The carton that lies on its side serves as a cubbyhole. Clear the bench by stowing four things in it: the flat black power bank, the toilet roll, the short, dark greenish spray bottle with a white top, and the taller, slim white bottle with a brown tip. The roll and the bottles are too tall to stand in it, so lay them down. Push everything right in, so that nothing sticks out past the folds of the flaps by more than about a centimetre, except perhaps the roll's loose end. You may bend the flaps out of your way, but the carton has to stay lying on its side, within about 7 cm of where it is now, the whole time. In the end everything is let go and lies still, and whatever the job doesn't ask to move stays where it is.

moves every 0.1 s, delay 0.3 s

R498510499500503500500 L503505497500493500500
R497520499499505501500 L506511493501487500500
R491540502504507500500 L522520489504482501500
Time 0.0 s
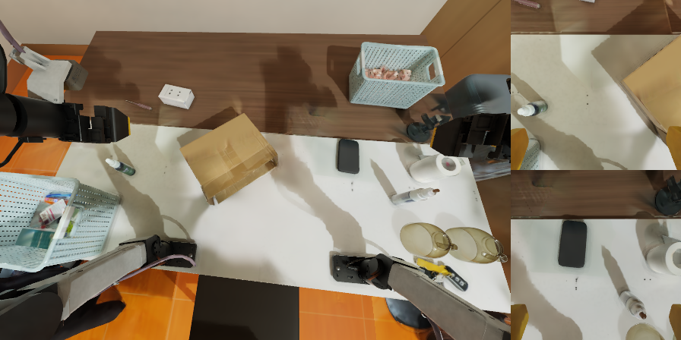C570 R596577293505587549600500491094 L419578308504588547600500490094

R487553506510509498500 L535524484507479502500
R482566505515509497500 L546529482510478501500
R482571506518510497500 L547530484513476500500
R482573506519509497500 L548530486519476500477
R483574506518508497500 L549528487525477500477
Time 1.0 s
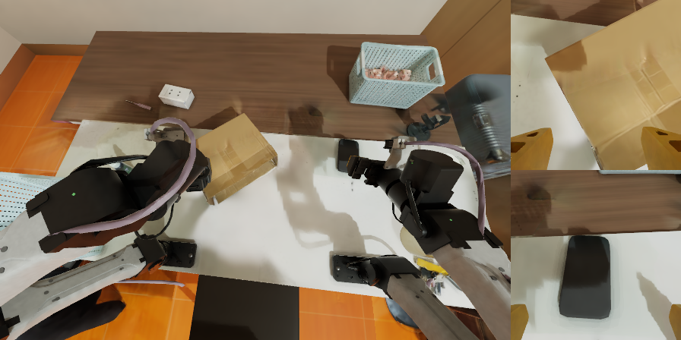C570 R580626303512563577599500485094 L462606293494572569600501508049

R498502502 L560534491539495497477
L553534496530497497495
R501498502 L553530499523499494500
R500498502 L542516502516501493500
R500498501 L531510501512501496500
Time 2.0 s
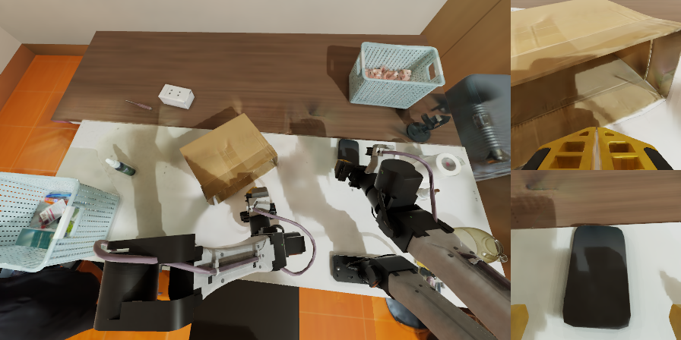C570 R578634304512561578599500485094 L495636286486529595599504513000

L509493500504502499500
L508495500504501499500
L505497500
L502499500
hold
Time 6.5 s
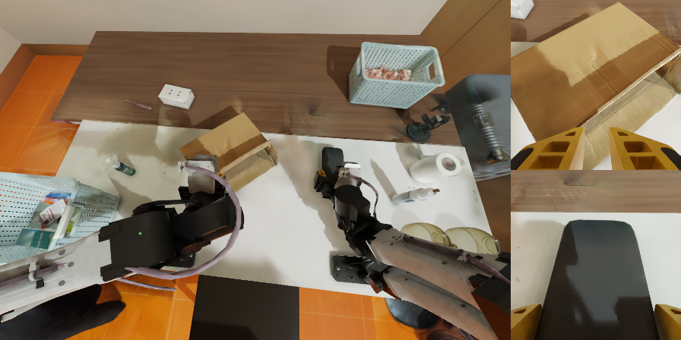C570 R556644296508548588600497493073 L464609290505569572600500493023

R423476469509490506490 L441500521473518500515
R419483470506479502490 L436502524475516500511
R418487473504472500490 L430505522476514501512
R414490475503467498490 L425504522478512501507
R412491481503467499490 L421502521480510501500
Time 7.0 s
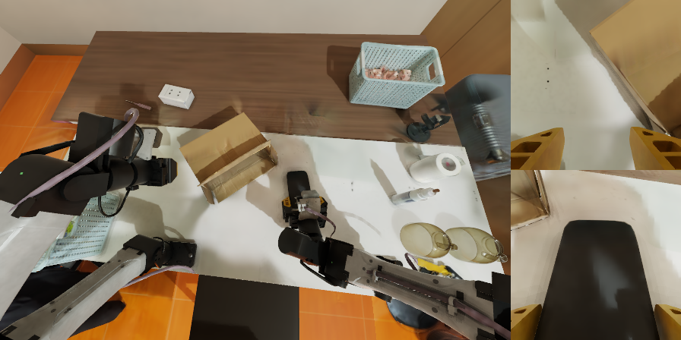C570 R526644277491550586599493515073 L427612297499595533600503494049

R412492486504468499490 L418504520481508501500
R428492506504477501490 L425505517483507501500
R443492522504486502490 L431505514484505501500
R457490538503494502490 L452503511487504500500
R465487547503499503490 L468502510490502500500
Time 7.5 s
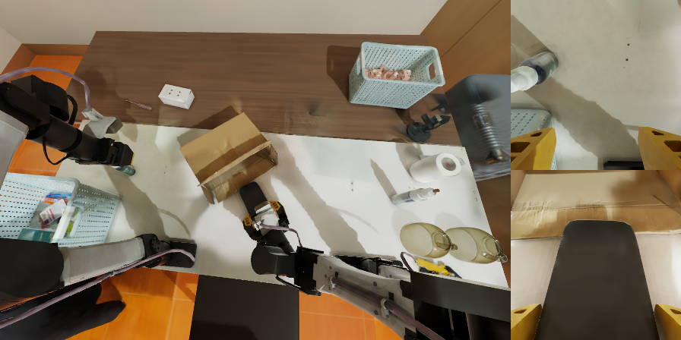C570 R492645270455549575585496553073 L393616304499600501600501493055

R465484549503501504490 L485502507494501500500
R464484548504501505490 L492501506
R467487545504501505490 L495501504
R472492543503501504490 L496502504
R481496531503502504490 L496502504
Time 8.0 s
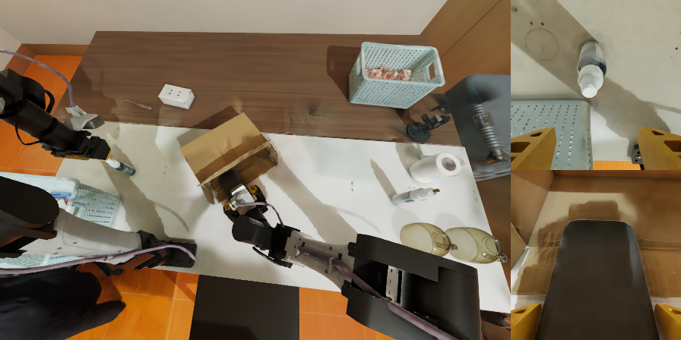C570 R479646287452549573583497556073 L381616306499599489600500492055

R487497520503502504490 L497502504
R492499510503502503490 L498502503
R494500508502502502490 L499502501
R496501507502502502490
R497503507502502502490
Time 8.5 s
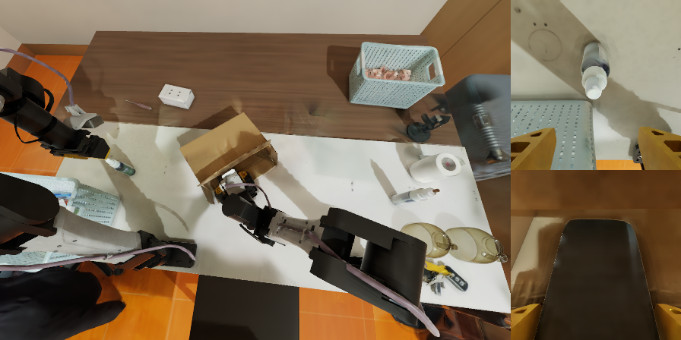C570 R473649296452547574584498555073 L380616307500599488600499492055

R498503506
R498503505
R499503505
R499502505
R499502505
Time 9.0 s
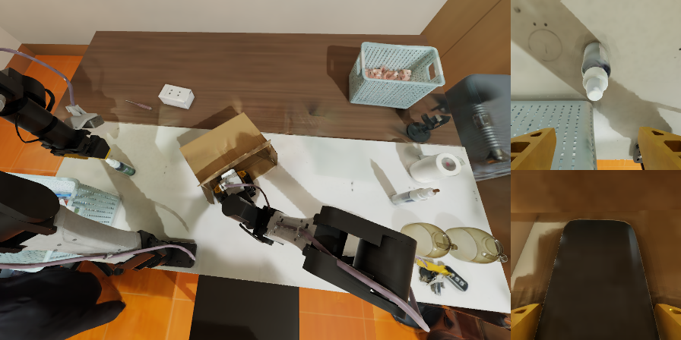C570 R472649297452545575584499554073 L380616307500599487600499492055

R499502505
R499502504
R500502504
R500502504500501500514 L499511500495500501500
R500502504500501500514 L497523500490499502500
R510501492501503500511 L499535501490500501500
R519498480502505501500 L501541501492500500500
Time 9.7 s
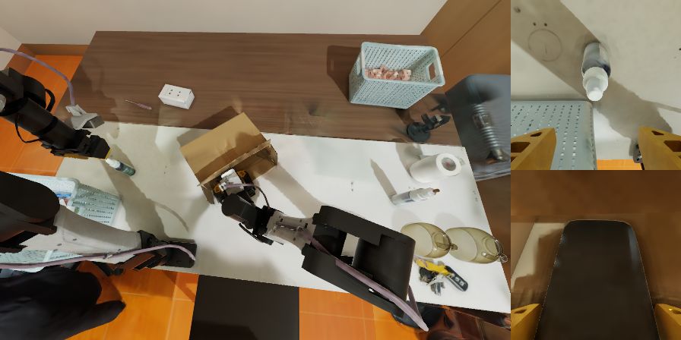C570 R472649297452544576584499554075 L380617307499599486600499492055

R526499467502504501500 L505534500495500500500
R528500457 L507527499497500499500
R520499466500500499500 L507516499
R511499479500498499500 L507509498
R507499489 L508507498
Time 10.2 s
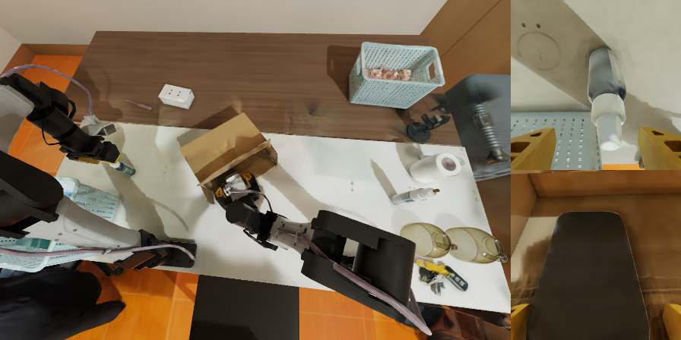C570 R477649291454542578586499551086 L378629307499598478600499492055

R506499490 L507507498
R506499490499498498460 L508507498
R506499490499498498460 L507506498
R499499500499497498476 L506504499
R493500509499497498493 L503502500
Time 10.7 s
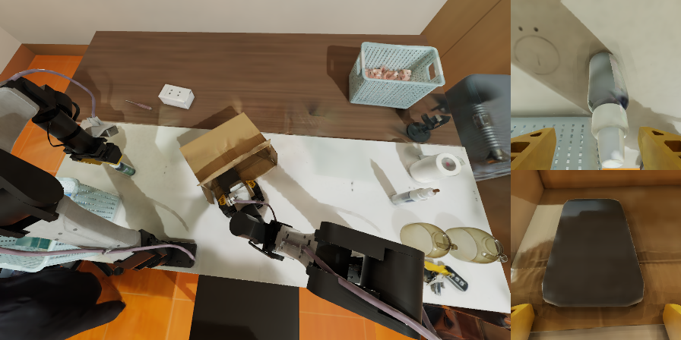C570 R478650288454541578586499551076 L378630307499598478600499492055

R485500520500497498500 L502501500
R480499532
R482500532500500500500
R487500526
R493501515
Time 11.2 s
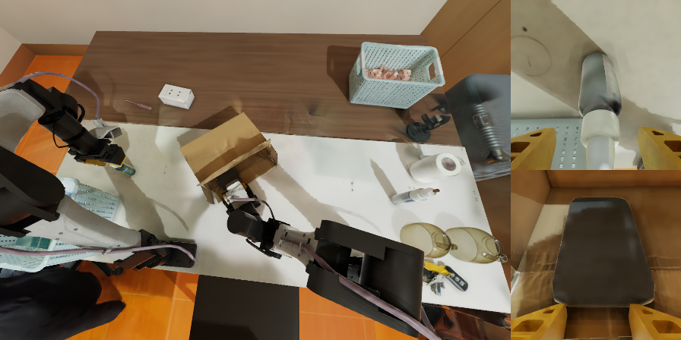C570 R474650292452543577585498553041 L379632307500597476600498492055

R495500508
R497500506
R497500505
R497500505
R497500505
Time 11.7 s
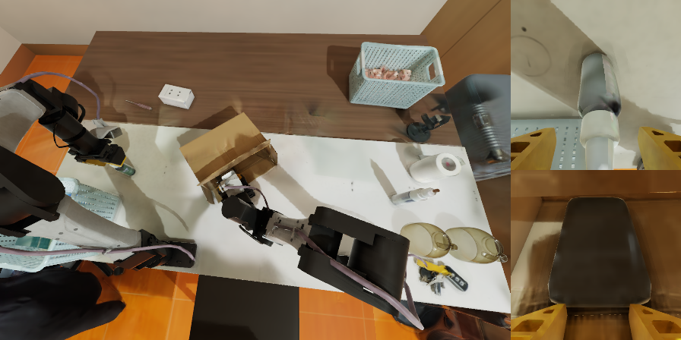C570 R472650297452543577585499553041 L380632307500597476600498492055

R498500504
R499500503
hold
hold
hold
hold
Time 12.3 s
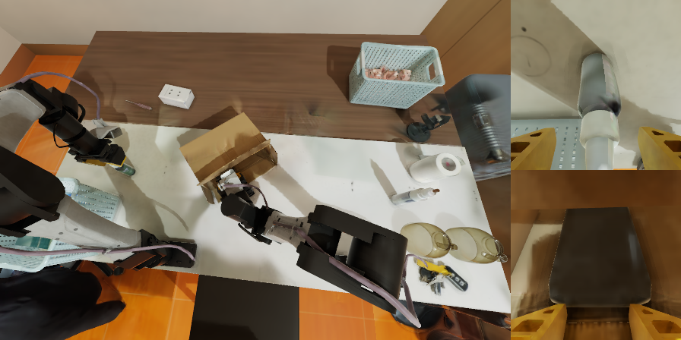C570 R471650298452543577584499554041 L380632307500597476600498492055

hold
R505499492500501501500 L500499500500500500460
R509498484499501502500 L500499500500500500460
R527494473495498500500 L505493500503499499475
R545491464490496497500 L510487501505498498487
R563485468486493493500 L527474498513496497487
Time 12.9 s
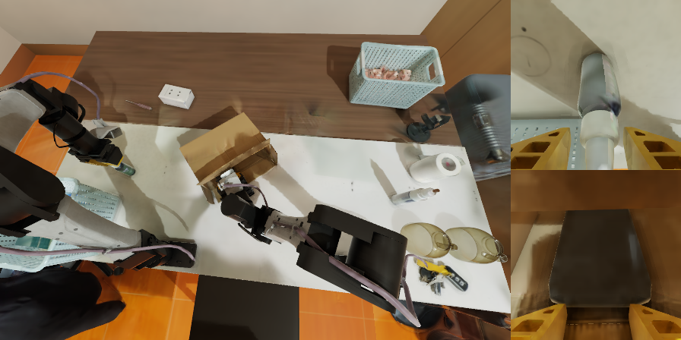C570 R471650298452543577584499554041 L380632307500597476600498492023

R570479479484492494500 L543461498521495496487
R574473491485493495500 L561452493529494496490
R573470496486492495500 L571451492534493496490
R572473496487490494500 L574458486533491497490
R572477496488489494500 L572464484532490498490
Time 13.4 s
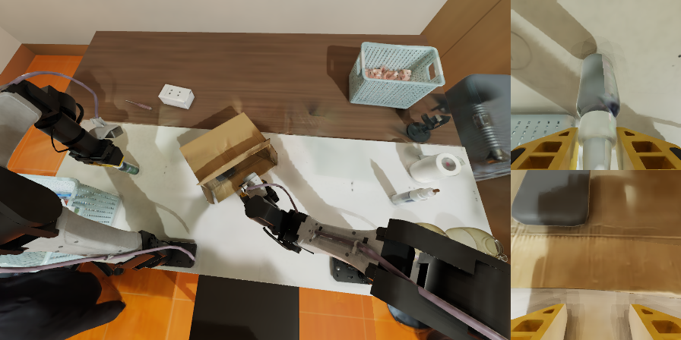C570 R499646290458564565583498556041 L390624305501600493600499494023

R572479498489488493500 L568469482532488499490
R572481498489487491500 L563471482533486499490
R570478503490487491500 L557471482534485499490
R567469512494488492500 L549471484536482499490
R570468515495488491500 L545472485536482496490
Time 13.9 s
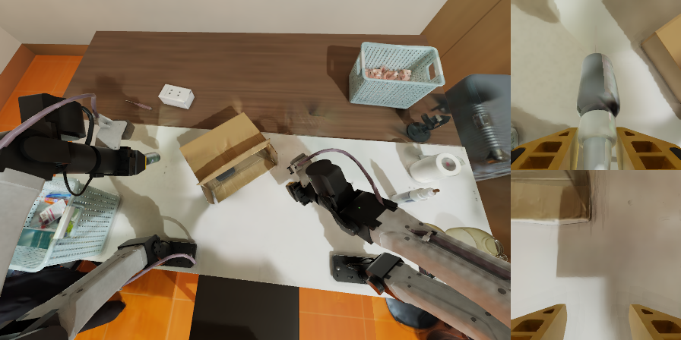C570 R537640291471585544583499556041 L423608298501591542600502494023

R574472515493489488500 L541470487538482493490
R578478514490490486508 L545472483539484489490
R580481512488490485508 L551472479541487485490
R583481511487491484511 L556486474539490484490
R586480510485492482508 L559499470537493484490
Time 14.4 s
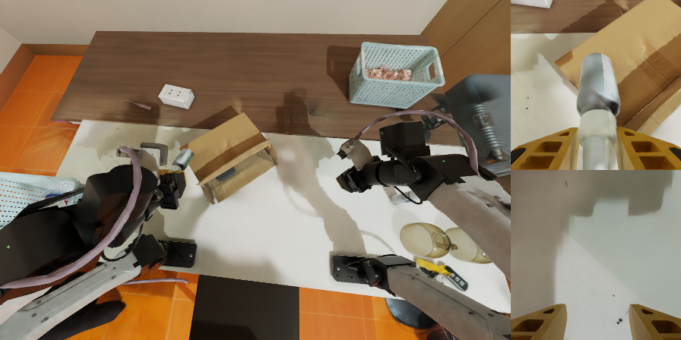C570 R569631294483595525583500556042 L451601287510568573599499488023

R586480509483490481515 L551523476531493488490
R587480508481488480512 L544541482525493490490
R585481505482481482533 L529556497517491494490
R583482503483474484528 L522563506511490494490
R574484500489472489513 L512554513508490496490
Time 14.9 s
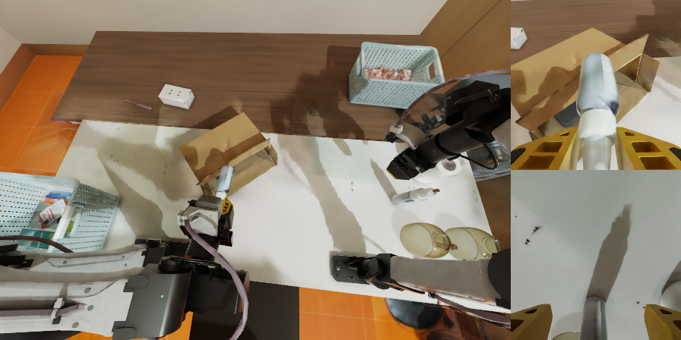C570 R608623298500600495581502559066 L479611272513535593599503485023

R566486500494472493500 L506545517508491498490
R545490498496480496500 L502527516509493500490
R527493499497488496500 L501515513509496503490
R509496500497492497500 L503502509508498501490
R502497501498495498500 L505494507507499499490
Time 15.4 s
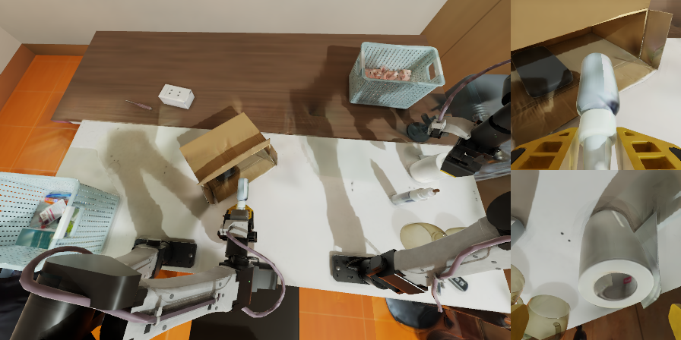C570 R639618299514598485565502576094 L485637273503530595600501497023

R500497500499497499500 L507491507506499498490
R499498500 L507490506506500498490
R498498500 L506491506506500499490
R498498500 L506491506506500500490
R499498500 L505493505505500500490
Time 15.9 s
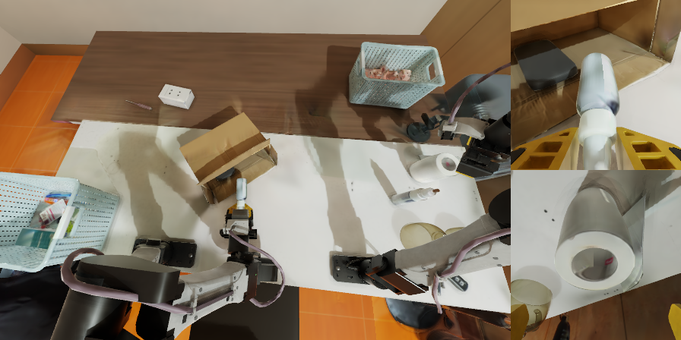C570 R641618300516597485561502580094 L485640274501528596600502499023

R499498500 L503495503503500500490
R499498501 L501497502
R498499501
hold
hold
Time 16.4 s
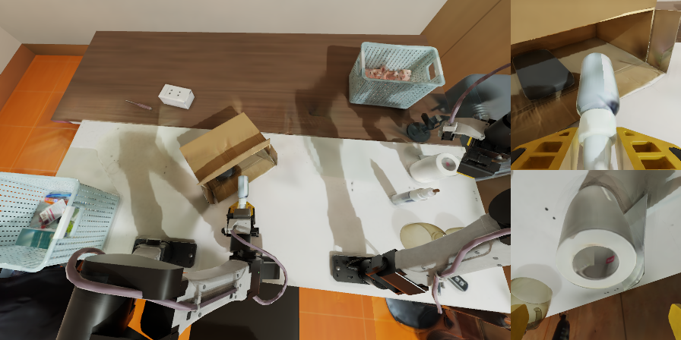C570 R641618299517597484560503580094 L486638275501523597600502499023

hold
R499507498500499500500 L497501505501498500490
R499514496499497500500 L493502511503496500490
R498528494498497501500 L488504520504492500490
R497535492498497501500 L484505526503490500490
R497532493 L483504529502487499490
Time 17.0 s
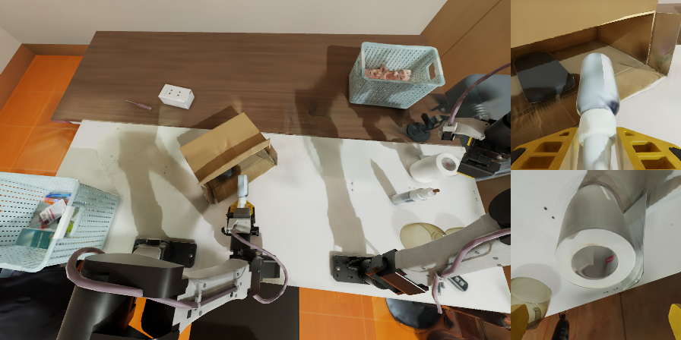C570 R642619300517597484560502580094 L485638277499522598600502501023

R496526493 L482502530501486501490
R497516494501500500500 L483503530500486502490
R497511495 L485503530499485500490
R497504495 L486505530499485500490
R497500496 L487507530498485500490
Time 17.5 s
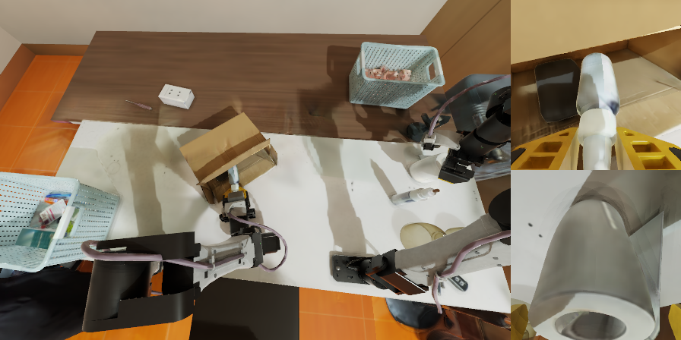C570 R642633299517597484557503582094 L478639289479519596598501521023

R497499496 L488510529498485499490
R497499495 L489511528497486499490
R497499496 L492512520497489499490
R497499496 L494511513497492500490
R498497497 L497509504497496500490
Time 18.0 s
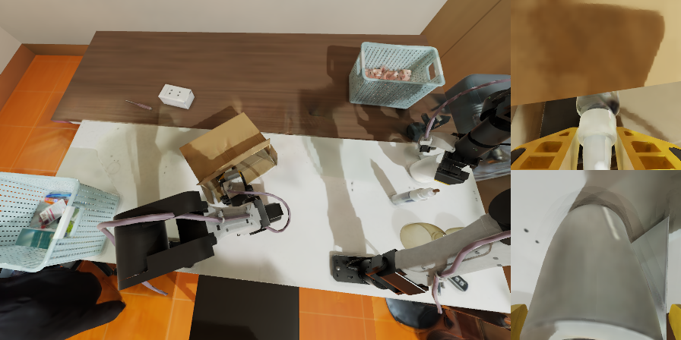C570 R641634299517597484557504582094 L473641303459519589591500542023

R499497498 L498508500498498499490
R499498499 L498506498
L498506498
L498505498
L499505498
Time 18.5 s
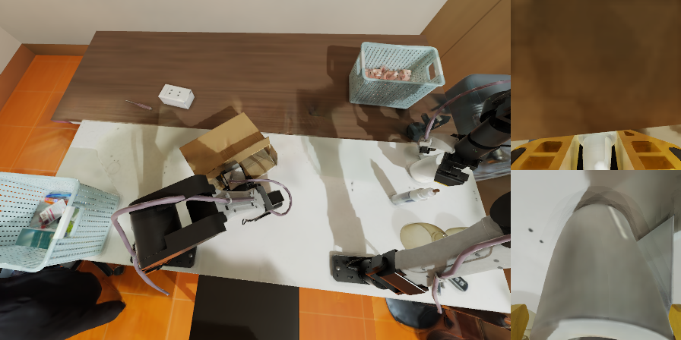C570 R641634298518597484557503582094 L472643307453519586588501547023

L499505498
L499504498
L499502499
hold
hold
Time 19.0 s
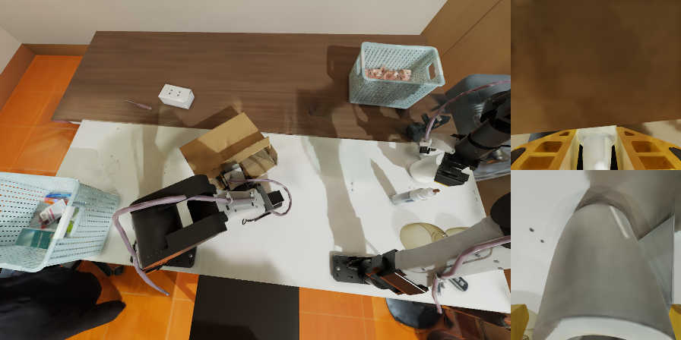C570 R641634298518597484557503582094 L472644307453521586588501548023

hold
hold
R501500500500500499461 L500500500500500500514
R501500500500500499461 L500500500500500500509
R494494504503501504481 L505499492499504500505
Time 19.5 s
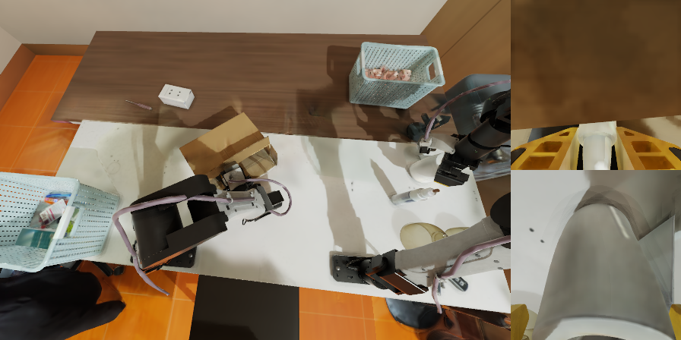C570 R641634298518597484557503582094 L472644306453521585588501548023

R486489508507502509493 L510499484499508500500
R466481516514503517493 L518499466494515503500
R448473523520505524493 L527497450490520505500
R428471528525505529490 L520476446477524501500
R414473528527505533490 L508459448465524499500
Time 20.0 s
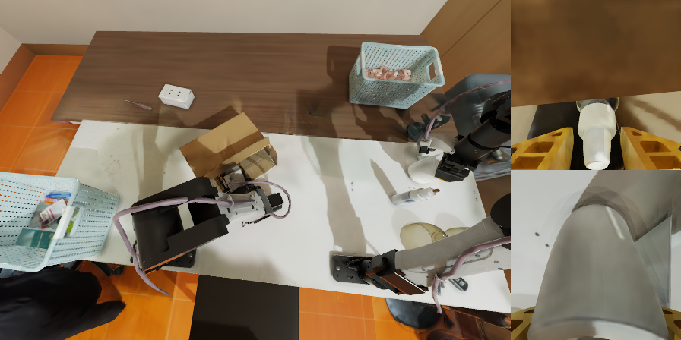C570 R637633298510599486558505581062 L473645303458522588590504543031

R401482522524503536504 L493440457456526497500
R398488518522502537500 L486439462453530499500
R399491509520501536500 L470450471452533502500
R400490502519501535490 L460458481452534503500
R402490492516500534490 L453469498461532502500
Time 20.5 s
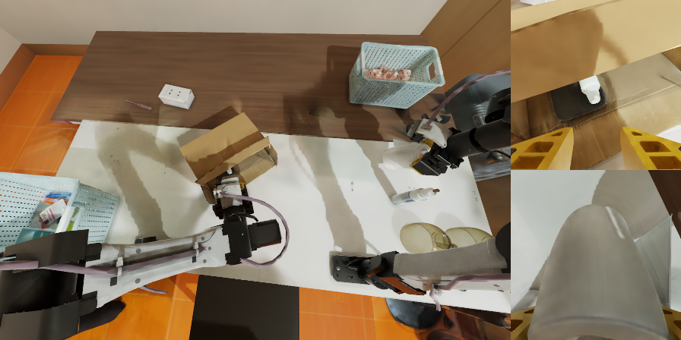C570 R608626305476596517560500580062 L476624285489556582599502512031

R403490485512500533504 L452477508470532499500
R408494476508500531500 L447487515482530500500
R412497470505501529500 L447488519491530498500
R419502466502503526490 L451487519497526497500
R425507465499506522490 L457485520502523497500
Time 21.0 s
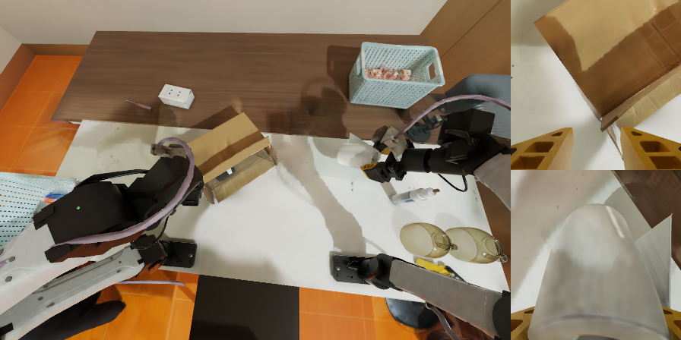C570 R576625303450577539558497581062 L451611288499586552600504496031

R431512467499511519504 L471485516503516497500
R438517471499516516500 L480486512502509497500
R446523478501523513490 L494489508501507497500
R454528486503530510490 L502491505502506497500
R462532494503535508504 L507492503503506497500
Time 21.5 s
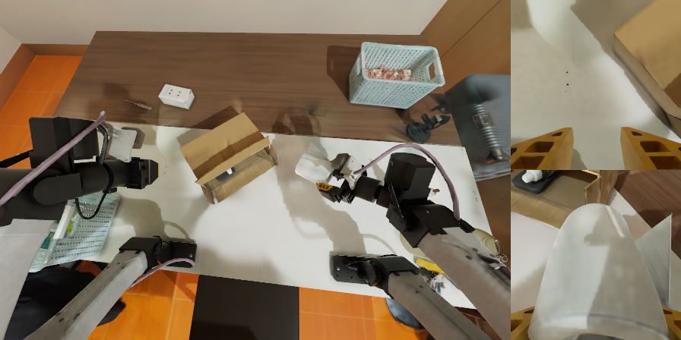C570 R539626290432550553557490582062 L424608296503589545599502488031

R470536501503538505500 L507491502503505497500
R479537506502536502490 L507491502503504497500
R483532507503532501490 L506491502503503498500
R485516509505521503504 L505493501503503498500
R481501508506511506500 L504495500502502499500
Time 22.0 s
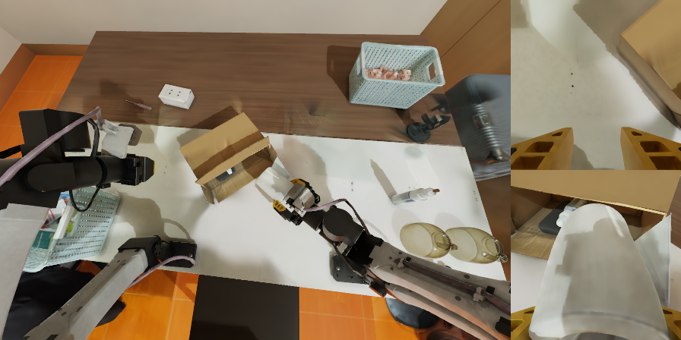C570 R515633282436533570571489570062 L423609297505590543599502485031

R489498506504506504500 L503496500
R491500503501504502490 L501497500
R493499503501503502490
R492499503501502503504
R492500502
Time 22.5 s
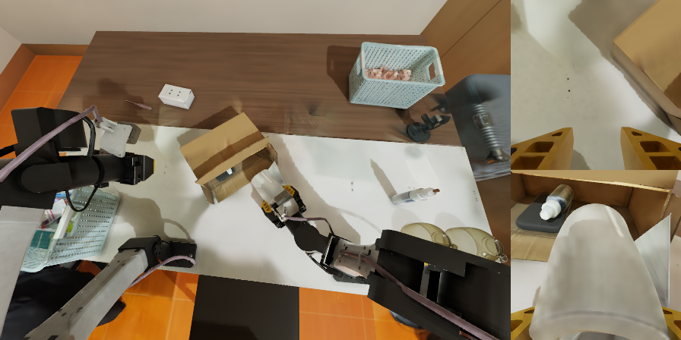C570 R510640282449529581582486556062 L424607298508589545599500483031

R492500502
R494499501500501501490
R496499501
R499501500499501500504
hold
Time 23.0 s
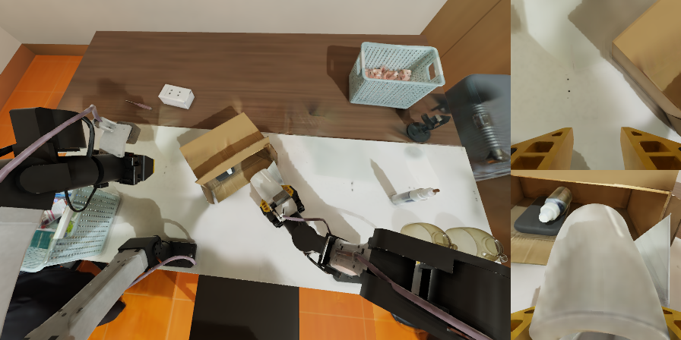C570 R508639283450527582583487555062 L424607298508589545599500483031

hold
hold
hold
R495503504502497500500
R490506508503494500490
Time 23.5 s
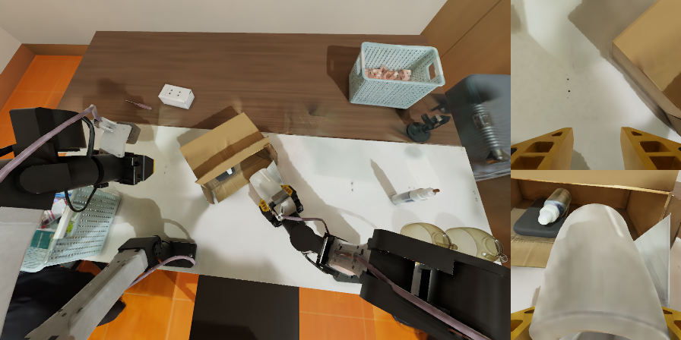C570 R508640283451528582583488554062 L424607298508589545599500483031

R484508518503494500490
R482507527502495499504
R479502533502496500500
R479500534502496500500
R479502533501497498500
